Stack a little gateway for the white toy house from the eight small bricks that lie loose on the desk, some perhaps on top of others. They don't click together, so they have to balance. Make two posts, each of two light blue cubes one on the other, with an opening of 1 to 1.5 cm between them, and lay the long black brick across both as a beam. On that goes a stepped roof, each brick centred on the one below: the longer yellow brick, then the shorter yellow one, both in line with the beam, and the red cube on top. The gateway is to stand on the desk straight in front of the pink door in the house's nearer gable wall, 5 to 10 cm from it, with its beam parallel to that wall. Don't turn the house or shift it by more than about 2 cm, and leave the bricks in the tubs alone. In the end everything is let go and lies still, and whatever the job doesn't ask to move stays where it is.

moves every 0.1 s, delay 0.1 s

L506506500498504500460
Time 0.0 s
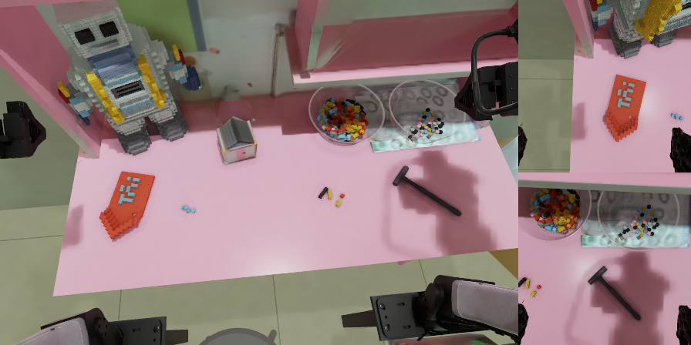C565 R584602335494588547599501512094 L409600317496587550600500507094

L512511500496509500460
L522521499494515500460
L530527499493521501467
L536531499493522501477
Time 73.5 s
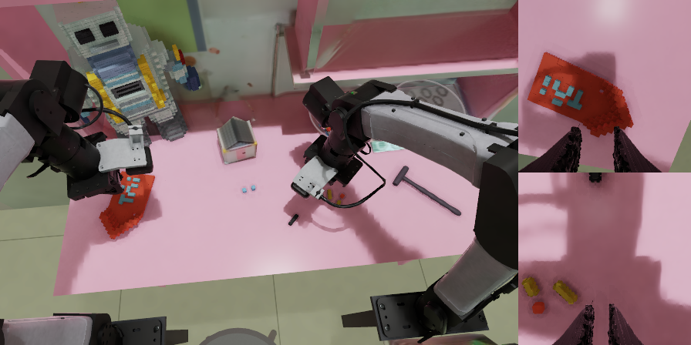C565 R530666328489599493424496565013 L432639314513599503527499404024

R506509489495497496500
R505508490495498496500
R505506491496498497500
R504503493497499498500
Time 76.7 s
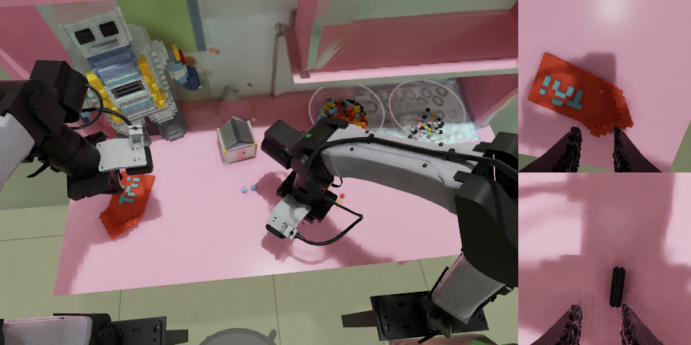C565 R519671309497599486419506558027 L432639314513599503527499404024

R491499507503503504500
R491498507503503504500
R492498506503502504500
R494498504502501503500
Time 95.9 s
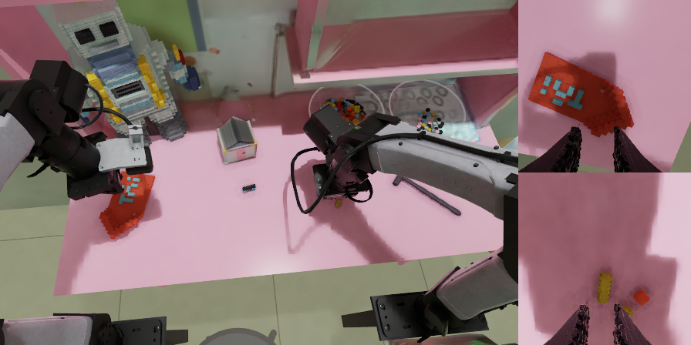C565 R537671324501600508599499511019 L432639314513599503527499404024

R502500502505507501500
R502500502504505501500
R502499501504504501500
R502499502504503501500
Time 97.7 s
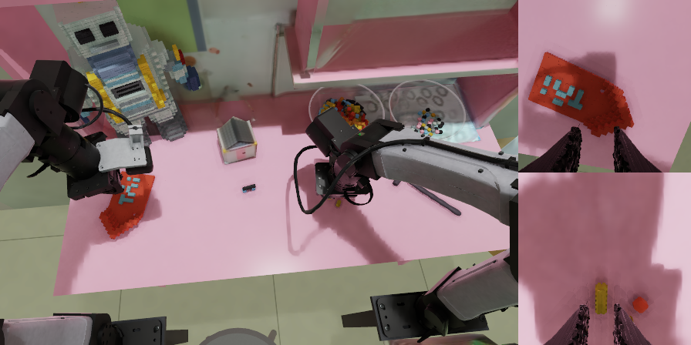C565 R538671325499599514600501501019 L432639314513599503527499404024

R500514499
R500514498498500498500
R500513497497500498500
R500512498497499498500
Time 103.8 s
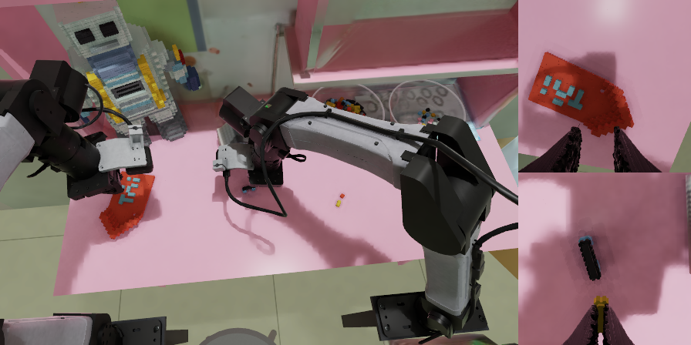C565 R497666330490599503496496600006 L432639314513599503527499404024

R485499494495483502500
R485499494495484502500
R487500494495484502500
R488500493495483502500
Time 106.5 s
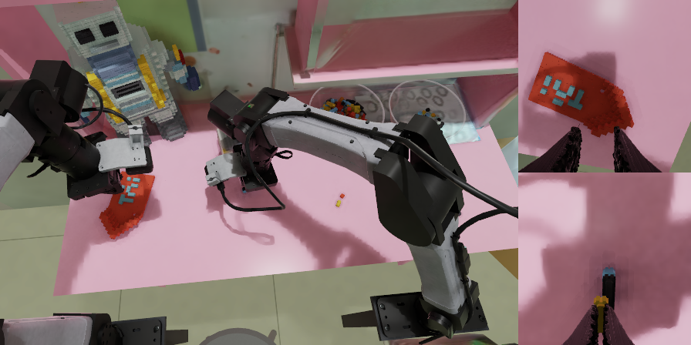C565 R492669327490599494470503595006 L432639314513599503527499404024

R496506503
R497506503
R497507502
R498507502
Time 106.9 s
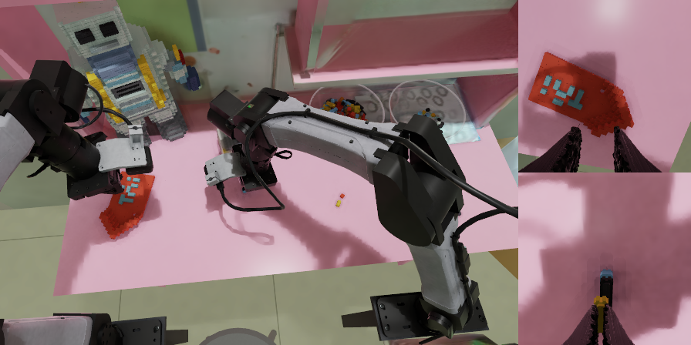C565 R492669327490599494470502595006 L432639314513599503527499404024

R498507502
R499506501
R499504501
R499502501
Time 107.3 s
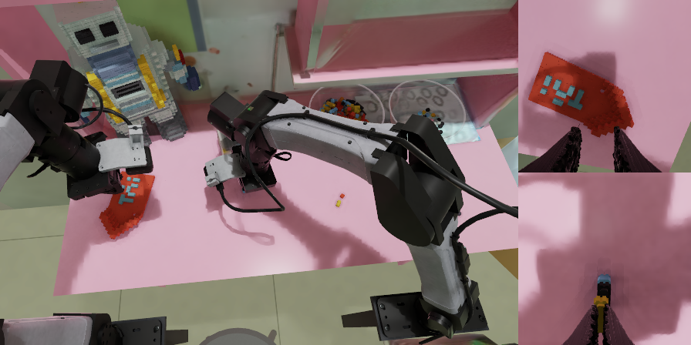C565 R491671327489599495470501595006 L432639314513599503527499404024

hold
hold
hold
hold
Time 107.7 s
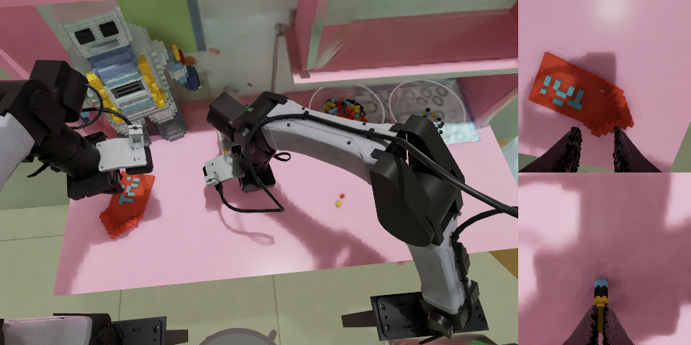C565 R491671328488599495470501595006 L432639314513599503527499404024

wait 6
R502500500
R502500501
R503500501
R503500502
R503500502
R502499503
R502499503
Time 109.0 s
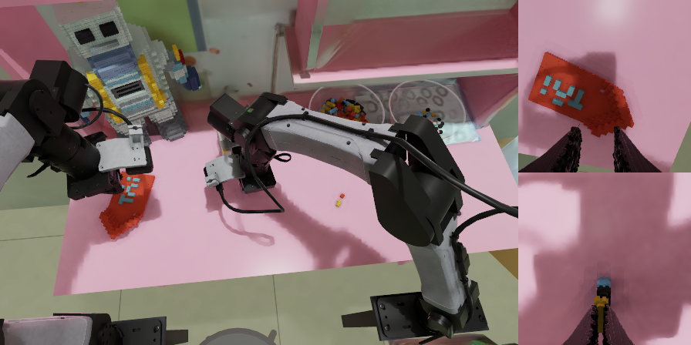C565 R491671327489599495470501595006 L432639314513599503527499404024

R502499503
R502499502
R501499502
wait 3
R501498501
R500497501
R500497501
R501497501
R501497501
R501497501
R501497501
R500497501
R500497501
R500498501
R500497501
R500497501
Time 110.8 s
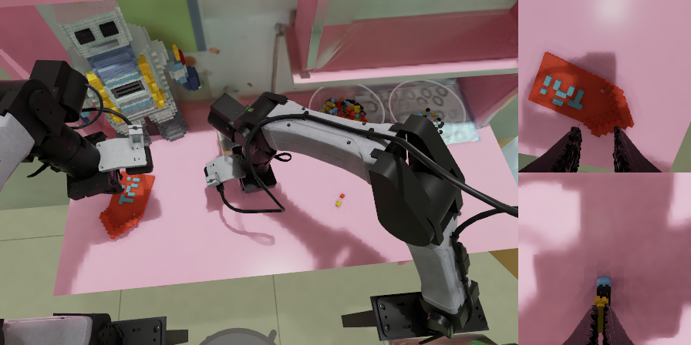C565 R492671328489599495470501595006 L432639314513599503527499404024

R499498501
R499498501
hold
hold
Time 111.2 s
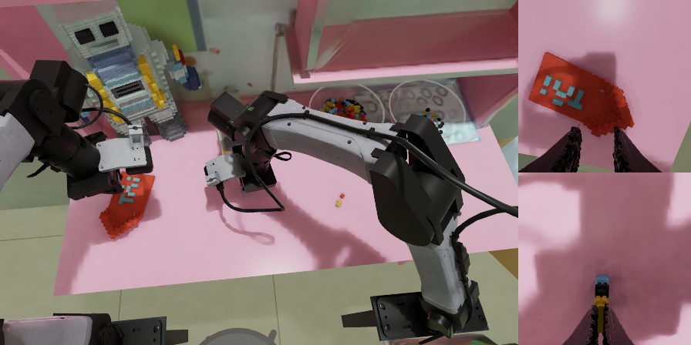C565 R491671328489599495470501595006 L432639314513599503527499404024

hold
hold
R500500500500500500518
R500500500500500500518
R500500500500500500511
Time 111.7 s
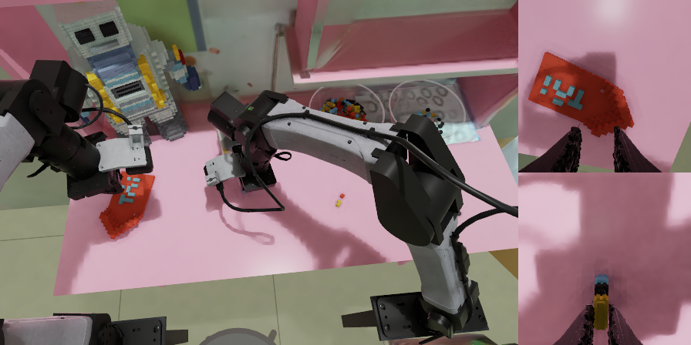C565 R491671328489599495470501595017 L432639314513599503527499404024

hold
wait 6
R500493500
R500486500
R500477500
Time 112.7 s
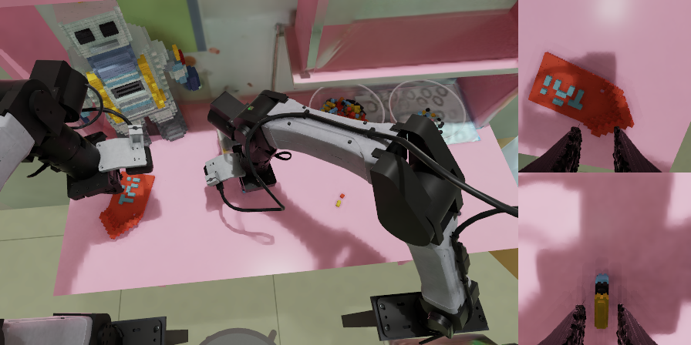C565 R491670328489599495470501595023 L432639314513599503527499404024

R501472499
R505476498500505500500
R508481496500510500500
R514485495500518500500
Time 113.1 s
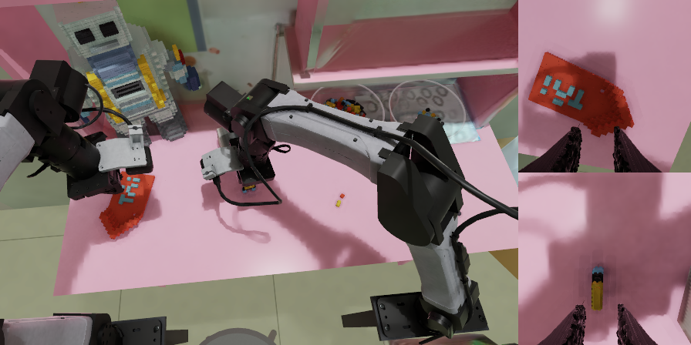C565 R491665328489599495471501596023 L432639314513599503527499404024

R517484494501524501500
R521485494501528501500
R520487496502530502500
R519489499503531503500
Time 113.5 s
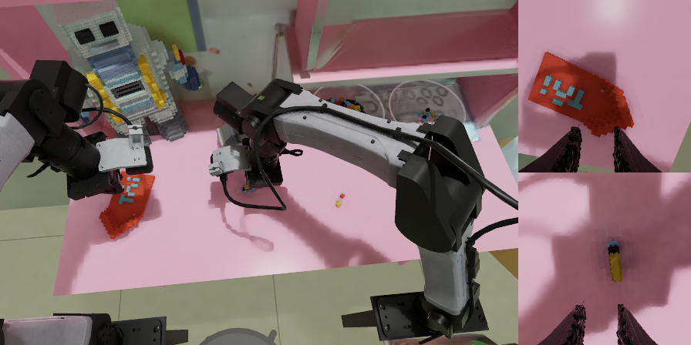C565 R497662326491599495489504599023 L432639314513599503527499404024

R518491500504532503500
R517491501504532503500
R516492501505532504500
R516493502505532504500
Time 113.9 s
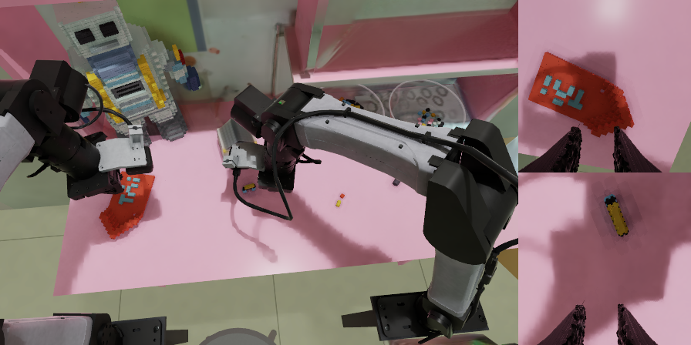C565 R505661324492600497517504599023 L432639314513599503527499404024

R517494502505532504500
R517494502505532504500
R517495502505532504500
R518495502505532503500
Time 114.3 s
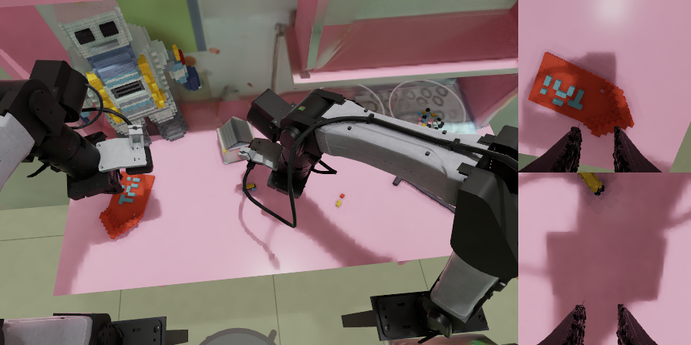C565 R512661322493600500543503590023 L432639314513599503527499404024

R518496502505532503500
R518497502506532503500
R519498501506532503500
R519498502506532503500
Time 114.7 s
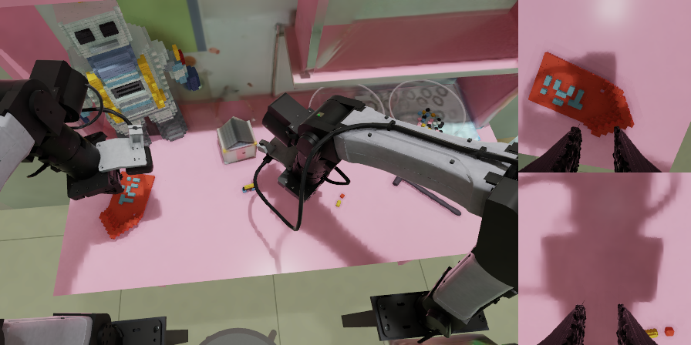C565 R519661321495600503567501575023 L432639314513599503527499404024

R519498503506532503500
R519499503506532503500
R519500502506532503500
R519501502505532503500
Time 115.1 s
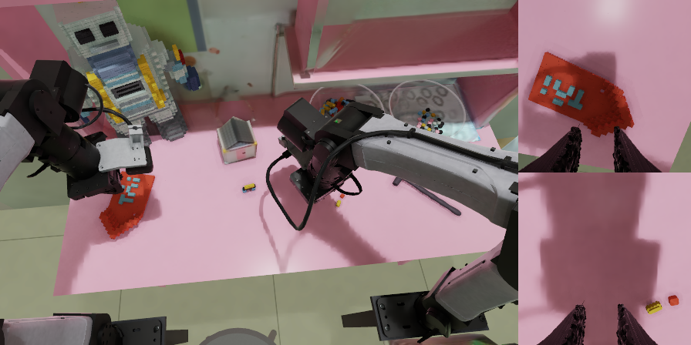C565 R526662320497600505585500553023 L432639314513599503527499404024

R519502502506532502500
R519503502506532502500
R520504501506532502500
R520505502506532502500
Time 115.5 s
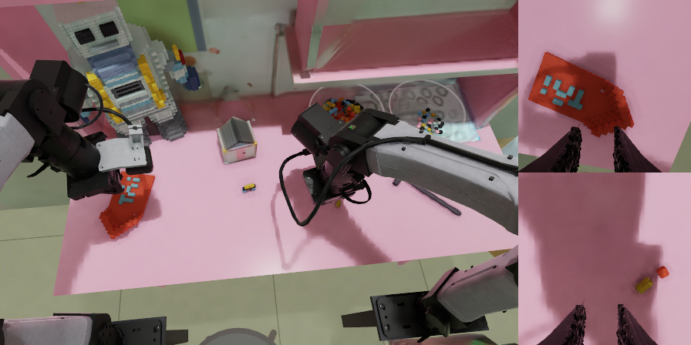C565 R532663319500600507596498528023 L432639314513599503527499404024

R519506502506532502500
R517508503506530502500
R514509503506528502500
R511508504506524501500
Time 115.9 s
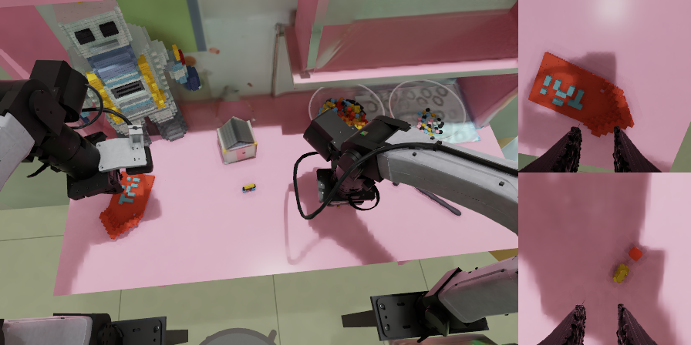C565 R539666317503600507600497501023 L432639314513599503527499404024

R506504505506517501500
R505504505507516501500
R505505505506517501500
R506508504505519501500
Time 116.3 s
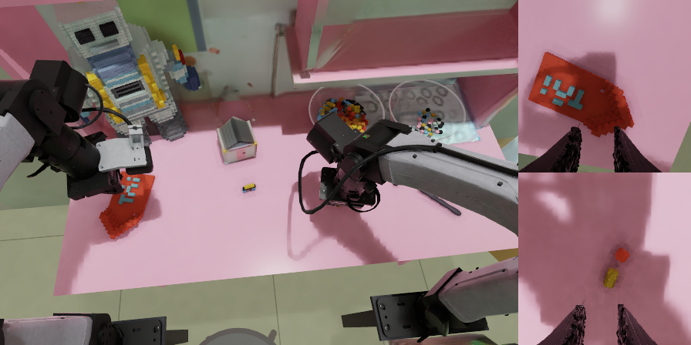C565 R540668318504600508599498485023 L432639314513599503527499404024

R505506504505517501500
R504508504505517501500
R504509503505518500500
R504508503504514500500
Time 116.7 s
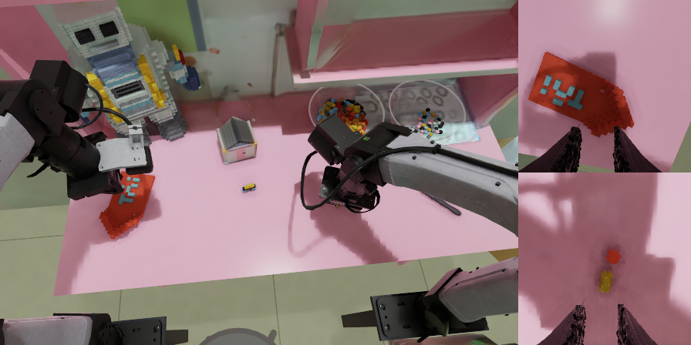C565 R541669318504600508596499471023 L432639314513599503527499404024

R503507503504510499500
R503506503503506499500
R503506502503505499500
R503506502503504499500
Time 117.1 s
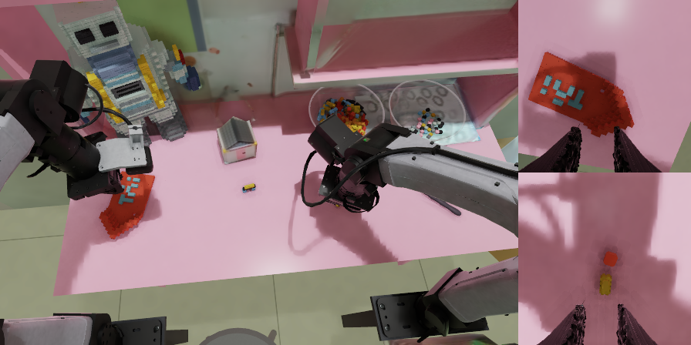C565 R541669318504599509593499464023 L432639314513599503527499404024

R503506502503504499500
R502505502502503499500
R501503502
hold
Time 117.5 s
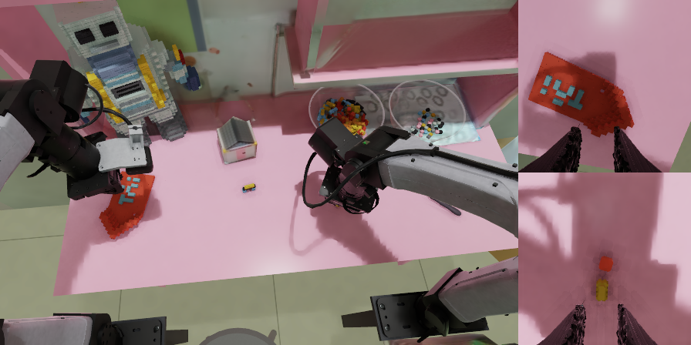C565 R542670319505599511592500461023 L432639314513599503527499404024

hold
R501501498
hold
hold
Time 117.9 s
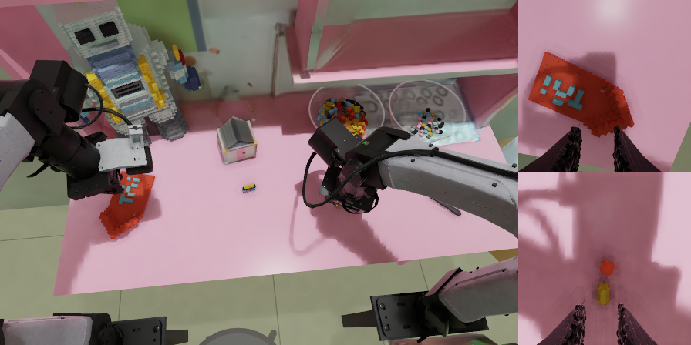C565 R542670319505599512592500461023 L432639314513599503527499404024

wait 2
R500505499
R501508499
R501508500
R499508501
R498507503
R498507502
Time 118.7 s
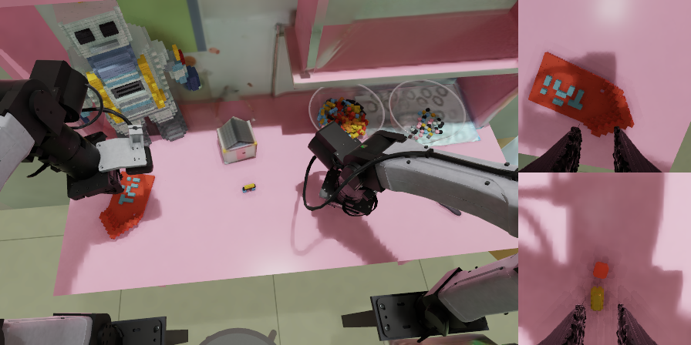C565 R542673318506599511592499461023 L432639314513599503527499404024

R498506502
R498505502
R498504502
R498503501
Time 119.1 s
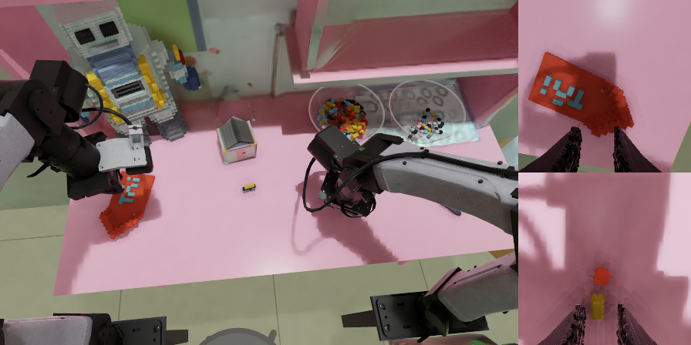C565 R542675318506599511592499461023 L432639314513599503527499404024

R498503501
R499502501
R499502501
R499502501
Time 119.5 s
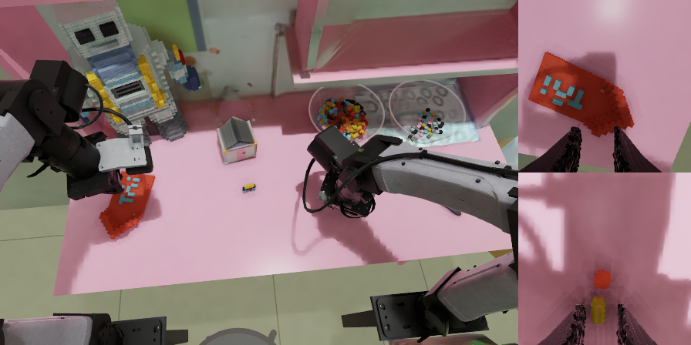C565 R542676319506599511592499461023 L432639314513599503527499404024

R499502501
hold
hold
hold
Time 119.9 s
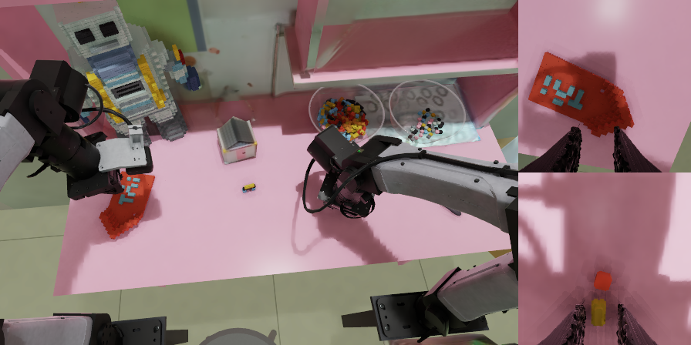C565 R542676319506599511592499461023 L432639314513599503527499404024

hold
R499500500500500500495
R499500500500500500495
R499500500500500500494
R500500500500500500494
R501500499500500500494
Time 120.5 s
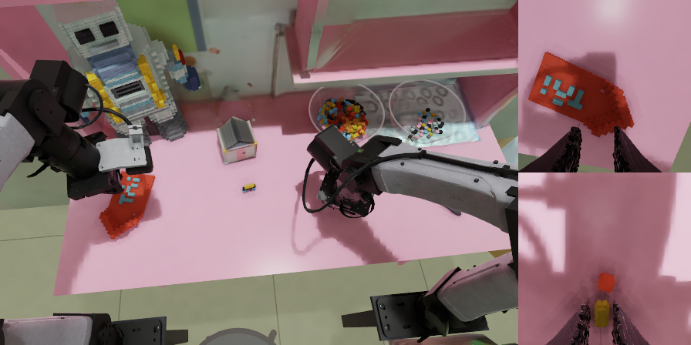C565 R542676319505599512592500461016 L432639314513599503527499404024

R501500499499500500495
R501500498499500499495
R501500498499500499495
R502500498499500499495
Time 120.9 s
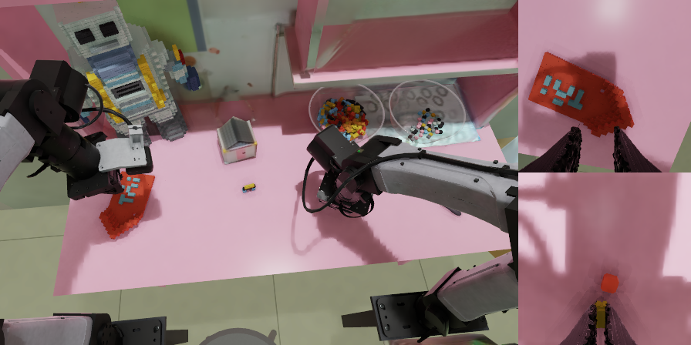C565 R541676319505599512592501461007 L432639314513599503527499404024

R502500498499500499495
R502500498499500499495
R502500498499500499495
R502500498499500499507
R502500498
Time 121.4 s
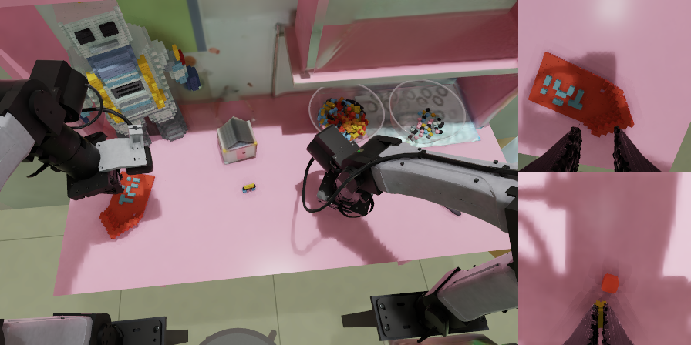C565 R541676319504599512592501461006 L432639314513599503527499404024

R502500498
R502500498
R502500498
R501500498
R502500498
R502500498
R502500498
R501500498
hold
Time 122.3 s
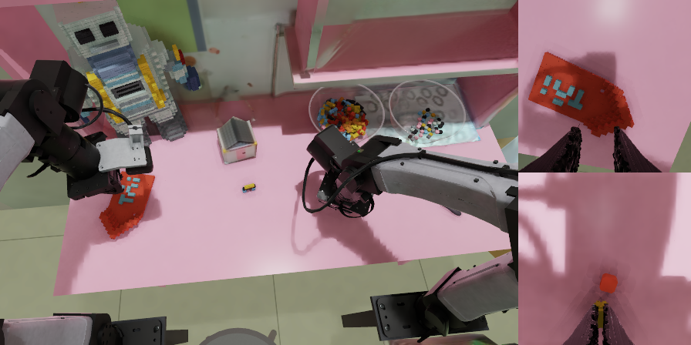C565 R542676319505599512592500461006 L432639314513599503527499404024

hold
hold
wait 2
R500496500
R500491500
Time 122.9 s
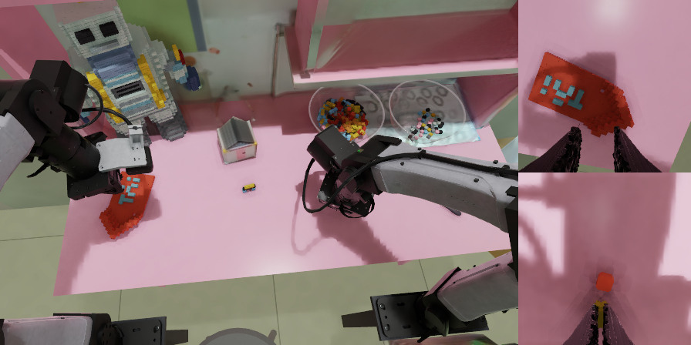C565 R542676319506599511592499461006 L432639314513599503527499404024

R499485501
R496478504
R492476510504495504500
R489475512506490505500
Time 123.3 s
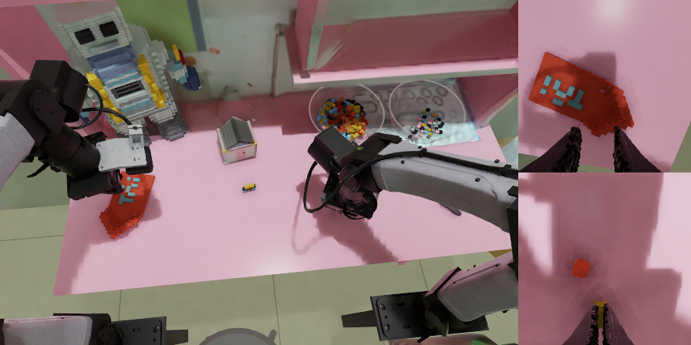C565 R544675316510599506592493461006 L432639314513599503527499404024

R485476513506482506500
R481474514507477506500
R475474516507473507500
R471475516507471508500
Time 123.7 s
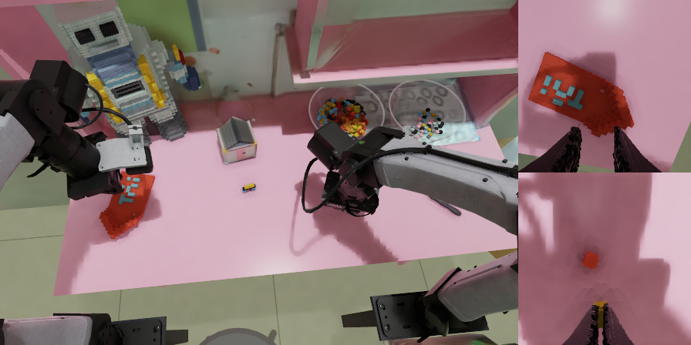C565 R544671317510599506596492474006 L432639314513599503527499404024

R468477515506469508500
R466479514505469508500
R464481513504469508500
R463485512503469508500
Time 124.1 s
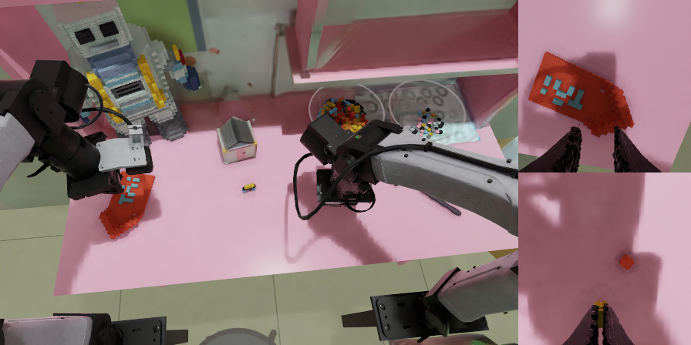C565 R538667319506599510600493500006 L432639314513599503527499404024

R463489511502469507500
R463490510502468507500
R462490510502468508500
R461489511502468509500
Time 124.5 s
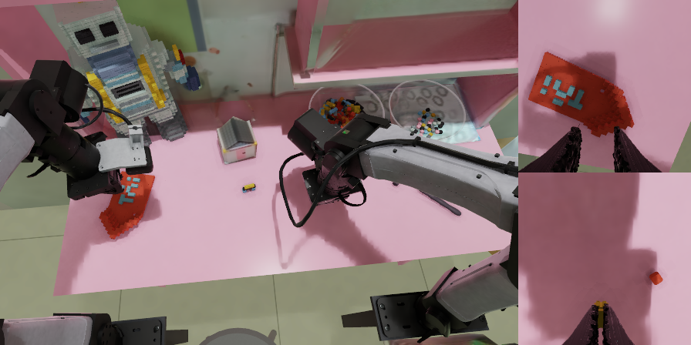C565 R532666320504599510596494528006 L432639314513599503527499404024

R461490511502469509500
R460490510502468509500
R460490510501468509500
R460490510501468509500
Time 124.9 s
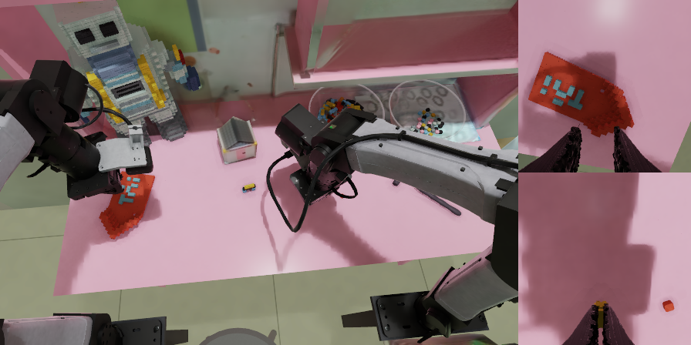C565 R526665322501600509584494553006 L432639314513599503527499404024

R460491510501468509500
R460491508501468509500
R460491507501468509500
R459491507501468509500
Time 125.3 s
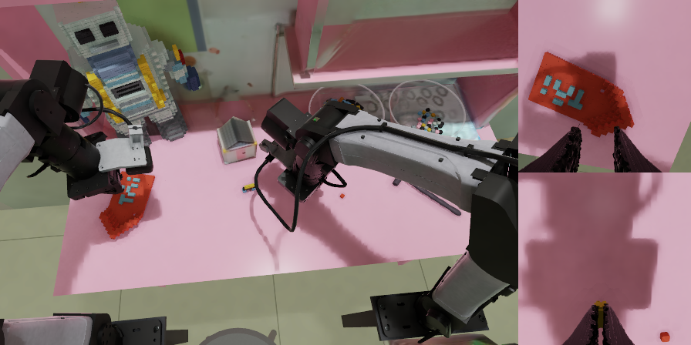C565 R519665324498600506566496575006 L432639314513599503527499404024

R460492507501468509500
R459492507501468509500
R460493507501468509500
R460493507501468509500
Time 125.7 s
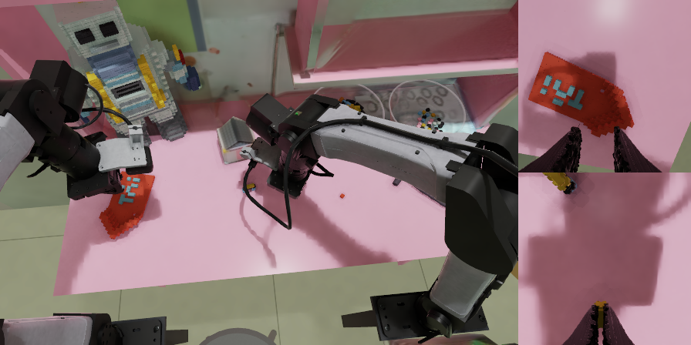C565 R512665325497600504543498590006 L432639314513599503527499404024

R460494506500468509500
R460494505500468509500
R461494504500469509500
R464494503500472509500
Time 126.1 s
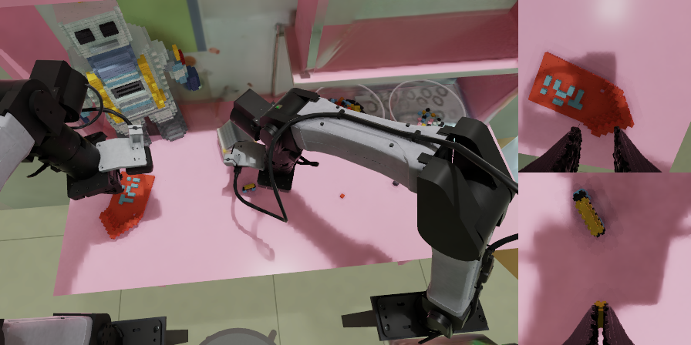C565 R504665327496600501516499599006 L432639314513599503527499404024

R468494502500476509500
R473494501500483509500
R475495500499484509500
R474495501499483509500
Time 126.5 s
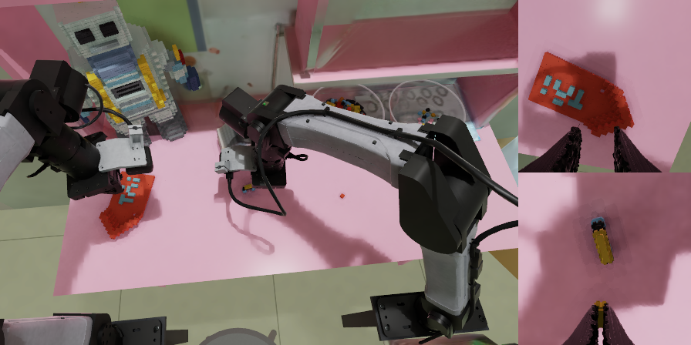C565 R500666328496600499497500600006 L432639314513599503527499404024

R472496502499481509500
R473496501500483509500
R475496500500483509500
R476497499499483509500
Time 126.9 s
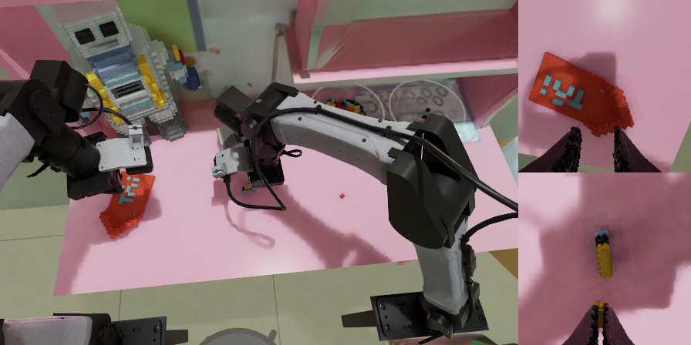C565 R498667328496600498483502599006 L432639314513599503527499404024

R477496500499486509500
R479496500499490509500
R480494499500494509500
R480493500500496510500
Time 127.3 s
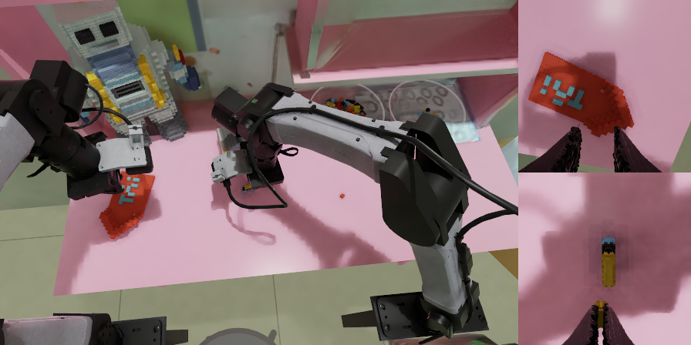C565 R497667328497600496473503596006 L432639314513599503527499404024

R480493500500496510500
R480493500500497510500
R481493501501497509500
R484494503502498508500
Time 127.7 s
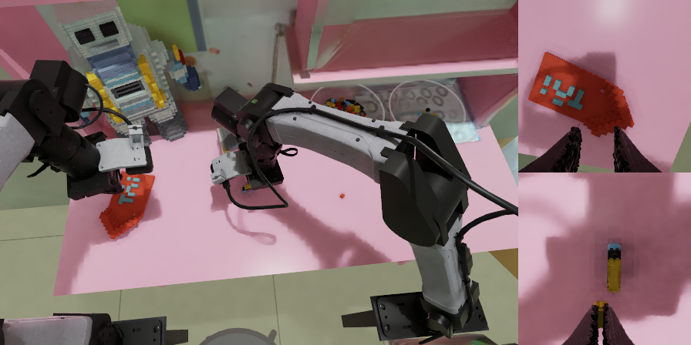C565 R496667327494600494471504596006 L432639314513599503527499404024

R487494505502499506500
R492495505502500504500
R496496504
R500499502
